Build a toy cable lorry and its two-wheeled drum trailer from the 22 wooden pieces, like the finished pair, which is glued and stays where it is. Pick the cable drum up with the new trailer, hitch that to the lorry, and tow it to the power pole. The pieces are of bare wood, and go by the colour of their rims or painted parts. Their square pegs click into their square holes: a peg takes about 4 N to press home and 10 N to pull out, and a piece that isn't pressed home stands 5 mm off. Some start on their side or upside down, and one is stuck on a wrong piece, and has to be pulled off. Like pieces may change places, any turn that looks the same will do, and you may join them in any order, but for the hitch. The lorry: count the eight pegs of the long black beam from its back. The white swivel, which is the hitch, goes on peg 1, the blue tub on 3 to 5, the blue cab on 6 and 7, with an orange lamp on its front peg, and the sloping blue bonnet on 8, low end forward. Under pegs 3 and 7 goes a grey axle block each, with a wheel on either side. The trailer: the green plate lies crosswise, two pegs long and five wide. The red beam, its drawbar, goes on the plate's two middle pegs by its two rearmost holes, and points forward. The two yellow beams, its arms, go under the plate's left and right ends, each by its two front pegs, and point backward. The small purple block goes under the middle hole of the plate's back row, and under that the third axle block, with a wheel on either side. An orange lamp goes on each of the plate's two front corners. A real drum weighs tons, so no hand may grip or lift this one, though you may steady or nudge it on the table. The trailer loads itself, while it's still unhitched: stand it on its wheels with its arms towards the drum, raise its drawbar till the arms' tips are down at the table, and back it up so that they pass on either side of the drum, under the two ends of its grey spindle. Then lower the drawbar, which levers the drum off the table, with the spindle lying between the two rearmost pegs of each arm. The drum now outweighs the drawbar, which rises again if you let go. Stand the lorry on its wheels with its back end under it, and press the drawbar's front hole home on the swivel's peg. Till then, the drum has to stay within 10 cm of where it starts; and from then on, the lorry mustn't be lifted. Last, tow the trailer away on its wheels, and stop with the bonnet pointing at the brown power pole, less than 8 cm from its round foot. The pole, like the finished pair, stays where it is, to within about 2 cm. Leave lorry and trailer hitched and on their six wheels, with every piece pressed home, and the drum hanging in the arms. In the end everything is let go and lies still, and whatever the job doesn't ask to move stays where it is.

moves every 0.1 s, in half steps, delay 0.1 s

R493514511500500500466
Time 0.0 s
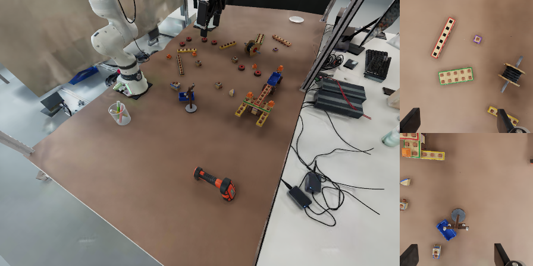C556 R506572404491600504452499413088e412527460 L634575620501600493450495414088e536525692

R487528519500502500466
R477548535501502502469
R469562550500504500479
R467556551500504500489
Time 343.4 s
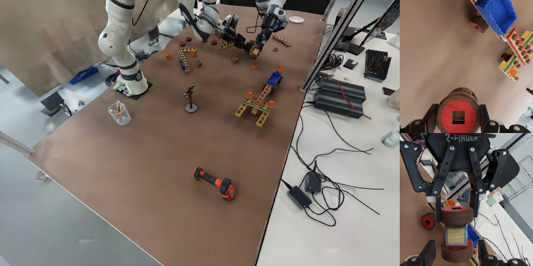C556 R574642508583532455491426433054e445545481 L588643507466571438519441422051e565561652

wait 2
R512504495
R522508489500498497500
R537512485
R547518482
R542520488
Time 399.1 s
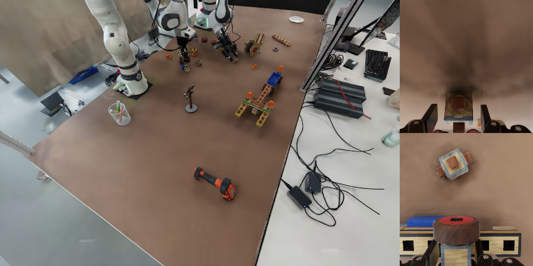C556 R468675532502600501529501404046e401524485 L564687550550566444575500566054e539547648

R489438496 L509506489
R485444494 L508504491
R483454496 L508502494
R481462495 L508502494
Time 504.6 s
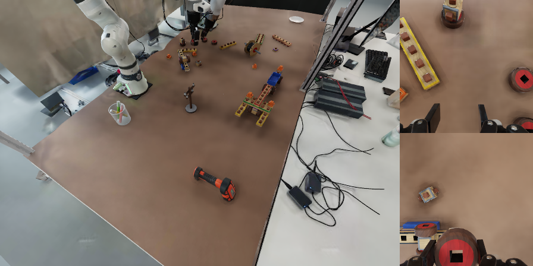C556 R488636515499600500528500404052e384523479 L504667597469591528545487588048e526530670

R492506522500494500490 L580482496489482478500
R489508530500492500490 L590482492488480473500
R493508526500494497490 L571486498490484479500
R491514539500492497490 L571484495489484481500
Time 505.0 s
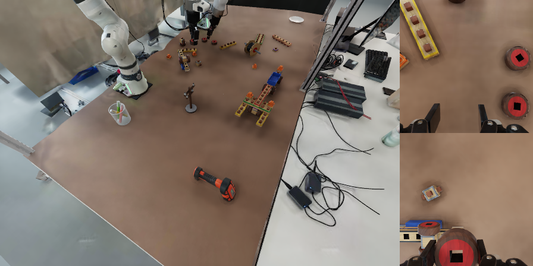C556 R487637517499600500530501405052e384523479 L515664594477595521537488592048e525528675

R487518550500490497490 L576484491489482481500
R483522564500488500490 L589482488486480477500
R487520553500490500490 L570486494490484482500
R487526563500490500490 L567486493492484484500
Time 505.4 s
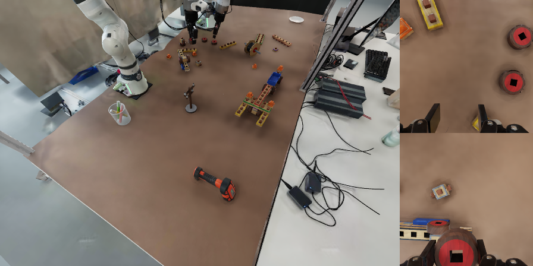C556 R484638525500600500537500407052e384523480 L528661591485598513527491596048e524526679

R487530571500488500490 L568486490489484483500
R482536588500486500490 L575484487487482482500
R487530571500490500490 L557490494490486485500
R486530577500490500490 L551490496493488488500
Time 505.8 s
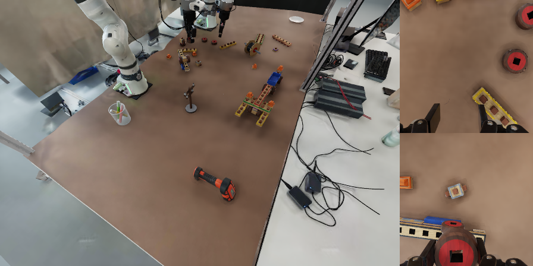C556 R481641533500600500543500410052e385523481 L537659589491599508520494598048e524526681

R487528581500490500490 L546492496493488488500
R486530592500488500490 L550492495493488488500
R492524577498492501490 L540494498494490490500
R491526580498492501490 L534496500494492492500
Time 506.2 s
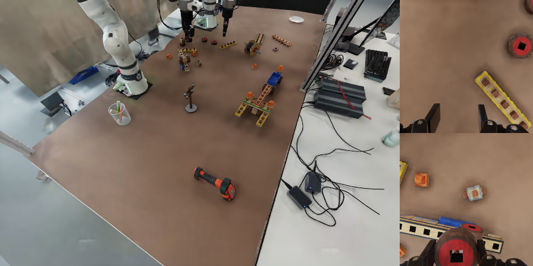C556 R476645543500600501550500414052e388523482 L543657587496600503515497599048e524525682

R492528585498490501490 L527498501495492494500
R490530594499488498490 L527498501495492494500
R497526578497490500490 L521500503498494494500
R494526580497490500490 L515500506498496494500
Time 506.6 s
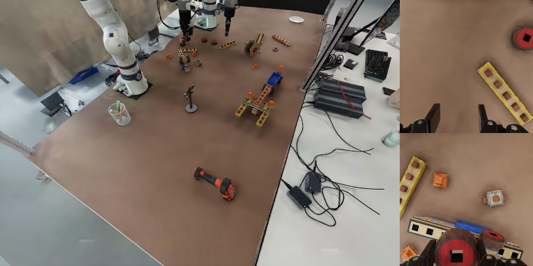C556 R473648553500600501556501417052e393523485 L547656586498600501512499599048e524525683

R494528586498488501490 L509502508
R491530599500488500490 L506502508
R495526582500492500490 L505504509
R491528586500490500490 L504504507
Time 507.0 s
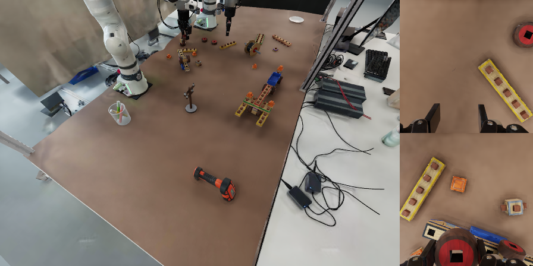C556 R470651563500600500562500422052e398524488 L548656586500600500511500599048e524525683

R491530589500488500490 L505504506
R488532601500486500490 L504502505
R492526585500492500490
R491528589500492500490
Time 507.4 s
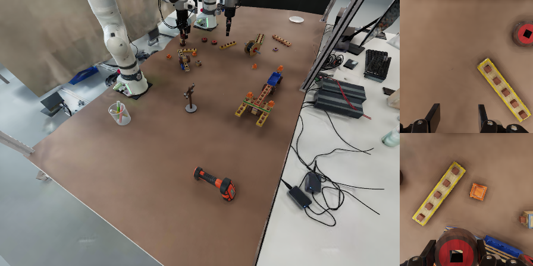C556 R466654573500600500568500427052e404526491 L549657587501600500510500599048e524525683

R490530591500490500490
R487532602500488500490
R491526586501492502490
R489528590501490502490
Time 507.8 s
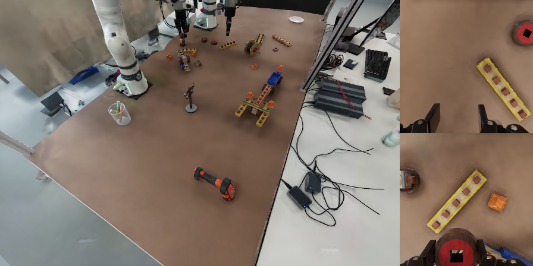C556 R463657583501600500574499432052e411529495 L549657587501600500510500599048e524525684

R490530594501490502490
R487532602500488500490
R490526584500492500490
R488528586498492501490
